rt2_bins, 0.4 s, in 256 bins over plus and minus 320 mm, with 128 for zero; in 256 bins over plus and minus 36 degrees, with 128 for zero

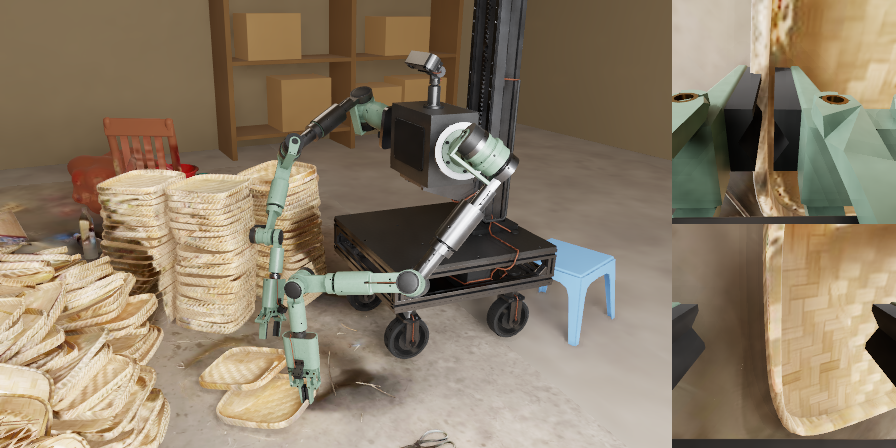R 519 7 77, 21 34 -92, 67 64 39, 74. L 490 328 58, -6 10 -99, 77 -63 -11, 6. Camera 895 1678 1094, -32 -88 -34, -94 34 0

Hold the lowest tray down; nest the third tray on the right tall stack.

0 130 133 116 128 123 129 0 128 128 128 128 128 128 255
